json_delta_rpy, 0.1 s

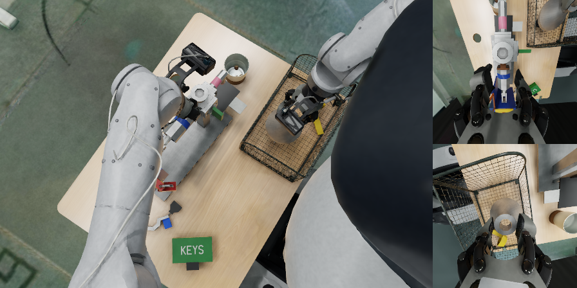R 193 -227 169, 12 45 -88, 97 -26 0, 48. L 415 -84 307, -4 -34 -94, -99 11 0, 44. Camera 220 101 1107, 11 -17 -98, -84 -54 0

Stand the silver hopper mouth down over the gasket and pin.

{"right": {"grip": 0.03}, "left": {"grip": 0.37}}
